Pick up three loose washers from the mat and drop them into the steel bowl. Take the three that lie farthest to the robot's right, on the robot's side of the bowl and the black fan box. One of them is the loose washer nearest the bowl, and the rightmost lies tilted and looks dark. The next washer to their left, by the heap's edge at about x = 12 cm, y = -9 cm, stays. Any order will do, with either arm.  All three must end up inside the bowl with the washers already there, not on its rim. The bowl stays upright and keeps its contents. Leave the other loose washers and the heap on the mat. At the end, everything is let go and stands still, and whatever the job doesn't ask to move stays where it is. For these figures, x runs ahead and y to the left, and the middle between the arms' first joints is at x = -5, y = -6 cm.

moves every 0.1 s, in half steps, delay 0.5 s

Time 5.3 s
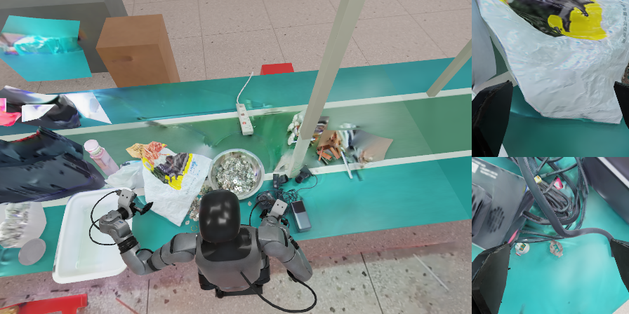C559 R539774340530582549585500447067e551741279 L400743351538557573590495456080e412732287

R502536500
R502534498
R502524498
R502518498
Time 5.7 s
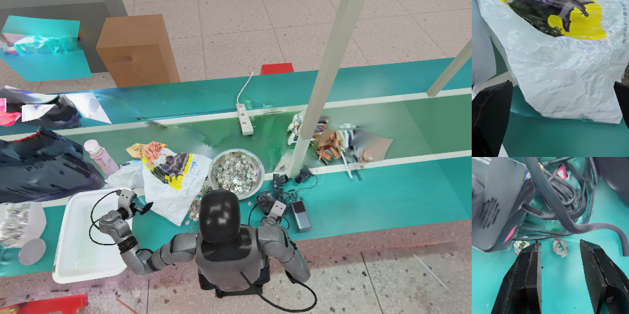C559 R538780340530582549585501447029e549742278 L400743351538557573590495456080e412732287

R502512500
R502512500
R502508500500500500472
R502506500500500500472
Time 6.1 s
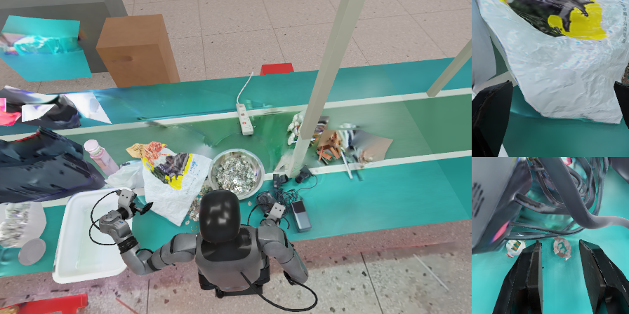C559 R538786340530582549585500447028e547742278 L400743351538557573590495456080e412732287

R498506498498500500485
R500506496498500500493
R500506496496500500493
R500506496498498500493
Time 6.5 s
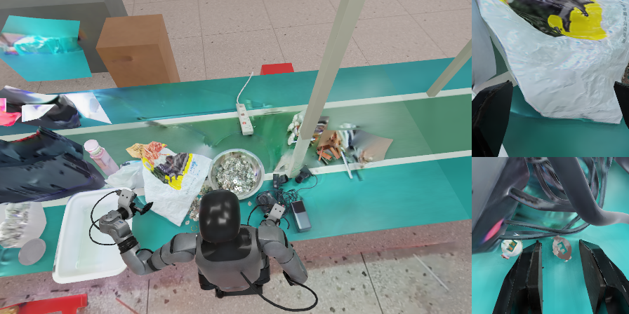C559 R539787340531581549585500447015e547743277 L400743351538557573590495456080e412732287

R498494498498496498493
R496480500500492498493
R494470501502490496493
R491462507506490499493
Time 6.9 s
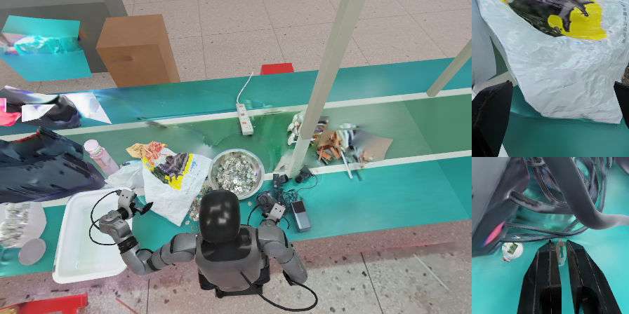C559 R539787340531581550584501447008e547743277 L400743351538557573590495456080e412732287

R493462507506490497493
R493464507506490497493
R493464507506492499493
R493462507506492499493
R493462505506490499493
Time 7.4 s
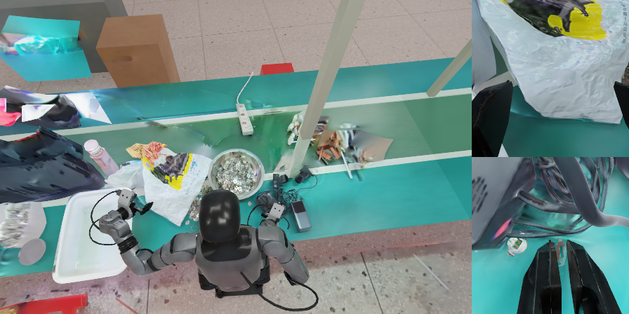C559 R537784340529581551587500451008e548742278 L400743351538557573590495456080e412732287

R493460507506490497493
R493460509506490497493
R493462509506490499493
R495476506504494498493
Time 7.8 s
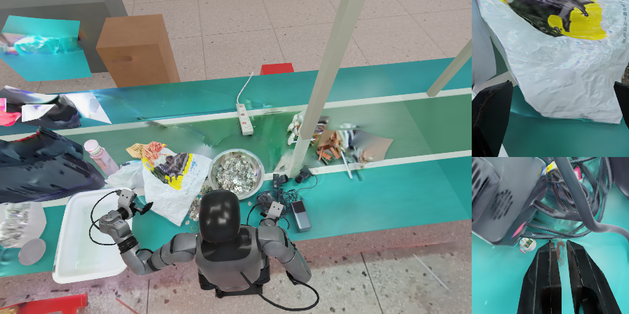C559 R536778341527579555590500456008e550741278 L400743351538557573590495456080e412732287

R498486504
R500492502
R500494502
R500496502
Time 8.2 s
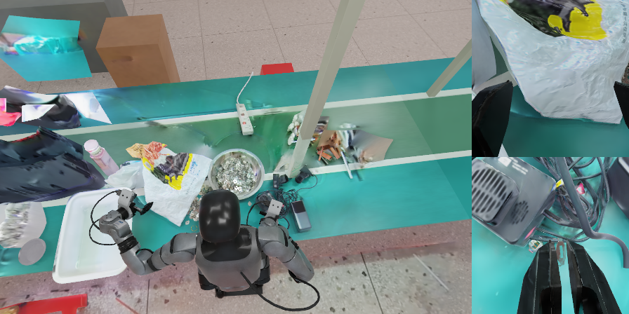C559 R535772342525577558592499462008e552740280 L400743351538557573590495456080e412732287

R500496502
R502496502
hold
hold
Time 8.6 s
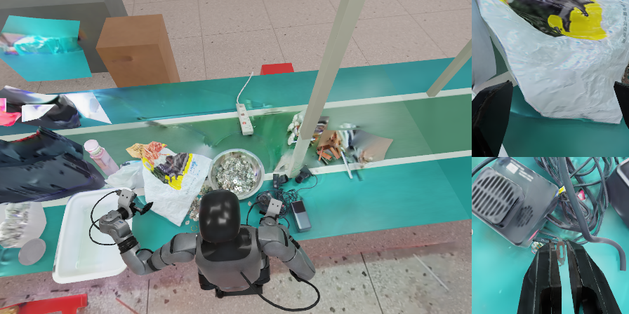C559 R535771342525577559593499463008e553739280 L400743351538557573590495456080e412732287

hold
hold
R497498508504498500493e498504504
R489494531510490499493e493512513
R479488562520482498493e483526528
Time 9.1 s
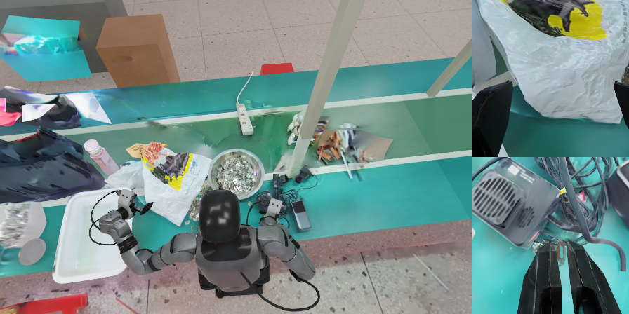C559 R535771342525577560593499462008e553740281 L400743351538557573590495456080e412732287

R471484587529474495493e473538545
R461482601529468493493e466542557
R453480606527462491493e458542570
R447482603521460492493e453538580
R444488593511460491493e449528581
R439494580503462494493e447520581
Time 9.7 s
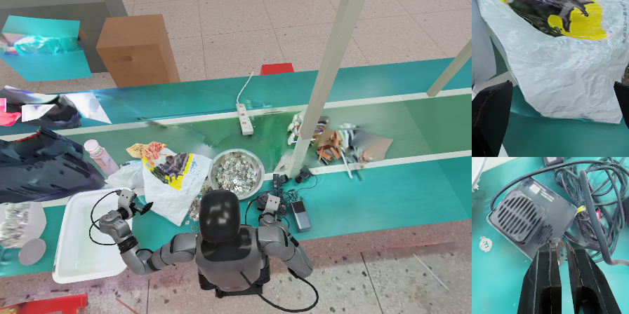C559 R531768352517569570596504472008e550743286 L400743351538557573590495456080e412732287

R439500562496466498493e448512575
R445504545492472499493e453504561
R455506529492478501493e461500548
R468506517492484501493e475498532
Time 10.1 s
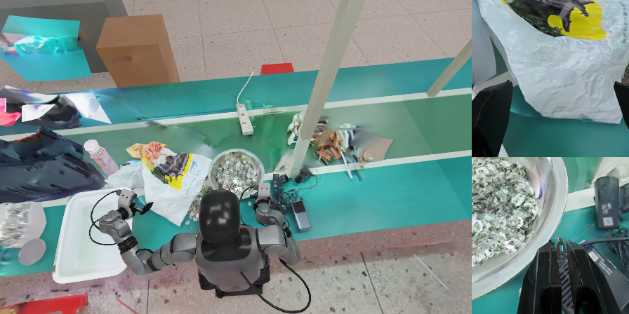C559 R520763371499556583600505497008e543750298 L400743351538557573590495456080e412732287

R483504508496492500493e486498517
R491500505
R494498503
R492498503
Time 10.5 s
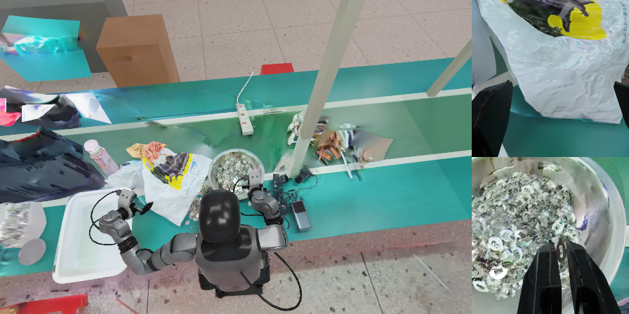C559 R509762380483557580598506516008e535752309 L400743351538557573590495456080e412732287

R492498501
R492498501
R492496501
R494498501
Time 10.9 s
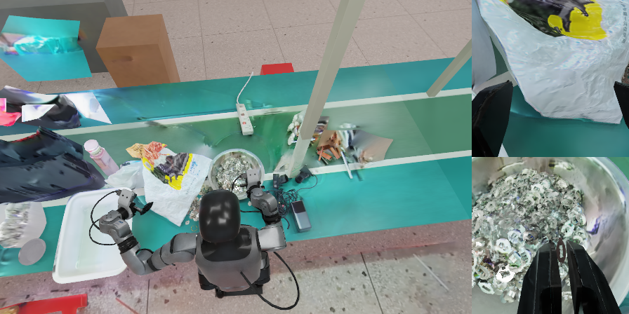C559 R508763381482559579598506519008e533752312 L400743351538557573590495456080e412732287

hold
hold
hold
hold
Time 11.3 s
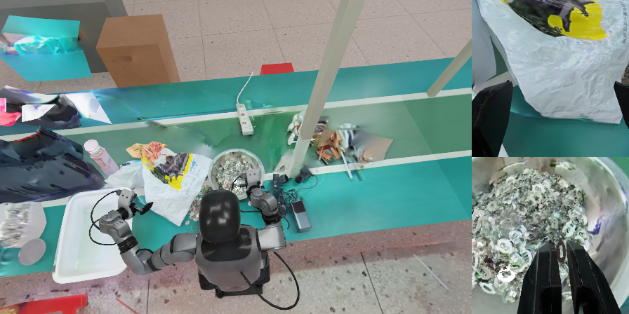C559 R508763381481558579598506519008e533752312 L400743351538557573590495456080e412732287

R500498500500500500524
R500498500500500500524
R500498500500500500518
hold
hold
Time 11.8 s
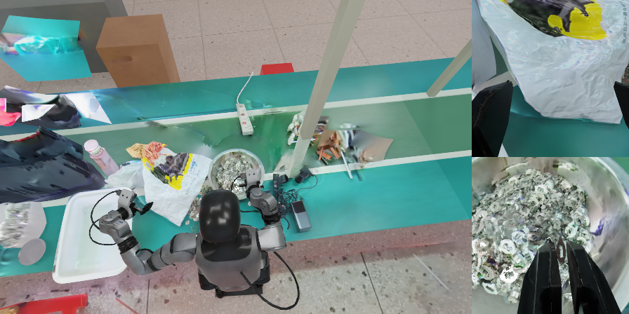C559 R507763381481559579598506520008e533752312 L400743351538557573590495456080e412732287

hold
hold
R504498500e504500500
R512500497e515498495
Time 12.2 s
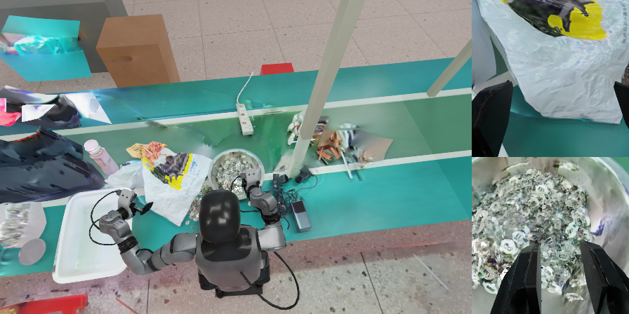C559 R507763381481559579598506520031e533752312 L400743351538557573590495456080e412732287

R525504491500498496500e531496489
R538506484501498494500e548492479
R545506477501496494500e563484472
R548506469499494494500e572476465
R546504463497492494500e578466462
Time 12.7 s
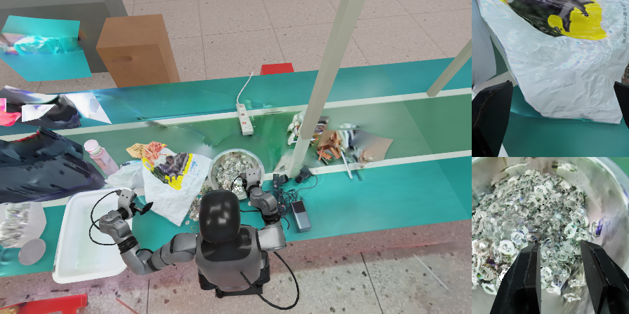C559 R508762381481559579598505520031e535751311 L400743351538557573590495456080e412732287

R543504454495490493500e579454460
R538504448490490495500e579442458
R530504441486488495500e575432460
R525504436482488496500e566424467
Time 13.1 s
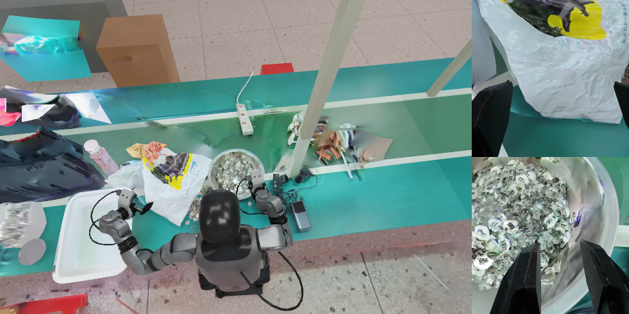C559 R517764378484560578598499521031e544748307 L400743351538557573590495456080e412732287

R521504434478488498500e557418472
R515506433474490497500e546416479
R511504437474492499500e537416488
R508504439474494499500e527420493
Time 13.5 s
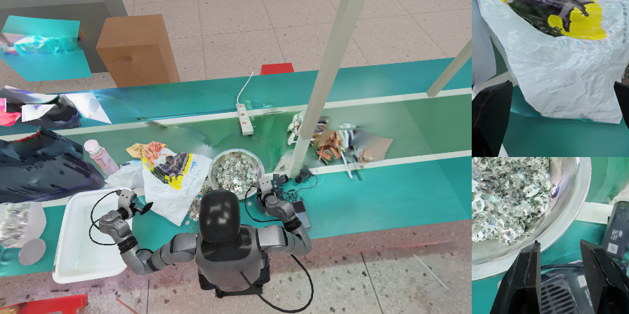C559 R525766368483566573596495528031e558739301 L400743351538557573590495456080e412732287

R508506445474496499500e519428496
R505504454478498500500e512442501
R505502468484500500500e508456503
R506500481490502499500e504470500
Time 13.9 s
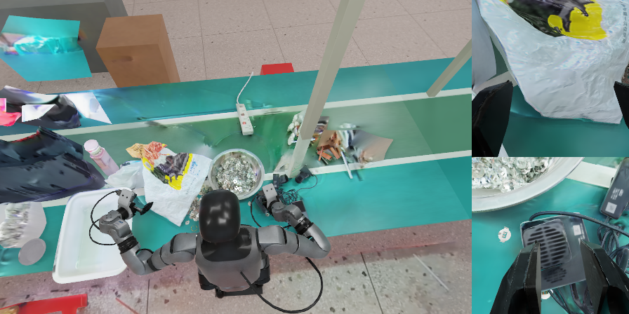C559 R528767356480576561593496536031e567725297 L400743351538557573590495456080e412732287

R507498495e502484500
R506498501
R510500501
R510500503
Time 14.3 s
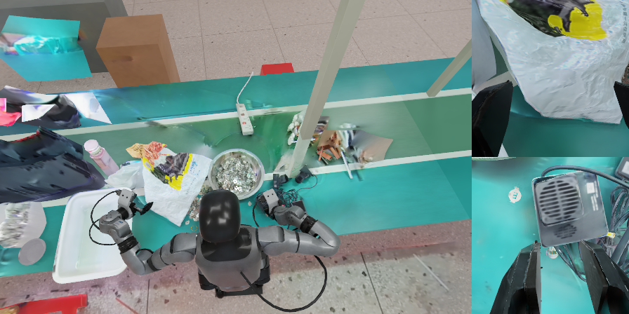C559 R529768347479585549592500539031e570714296 L400743351538557573590495456080e412732287

R510500503
R510500505
R508500505
R506500503
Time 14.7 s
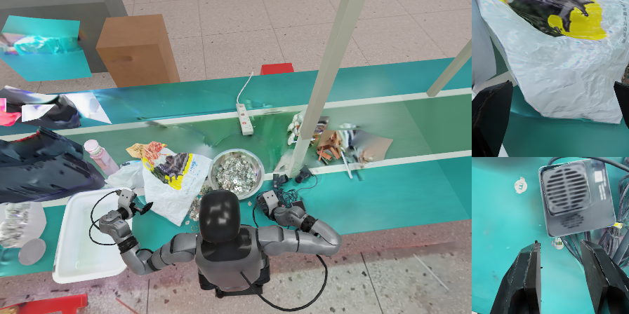C559 R529768345478585547592501539031e570712297 L400743351538557573590495456080e412732287

R504500500
hold
hold
hold
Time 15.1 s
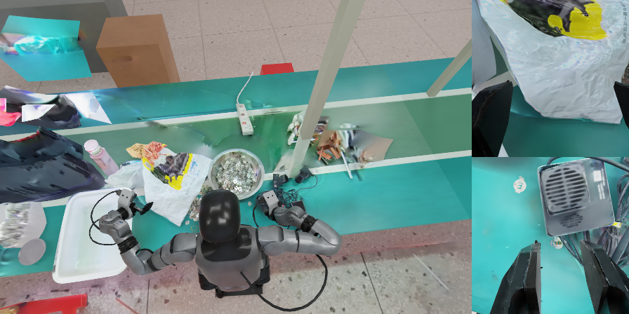C559 R529768345479586547592501539031e571712297 L400743351538557573590495456080e412732287

hold
R500512500504504502500
R500524500506506503500
R500532500510508503500
